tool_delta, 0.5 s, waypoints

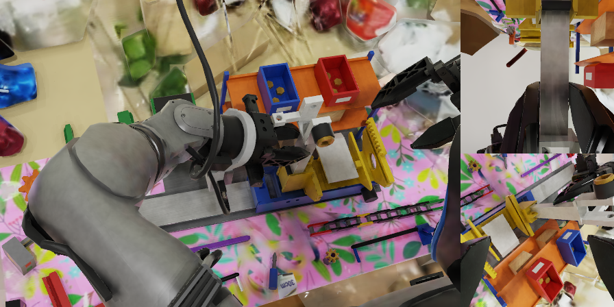R 243 500 300, -65 74 -19, -76 -61 23, 80. L 139 562 300, 86 47 21, -24 0 97, 22. Camera 715, 9 89 45, 100 -10 0

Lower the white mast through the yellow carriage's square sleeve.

R500500500500500500501 L501501501500499500487
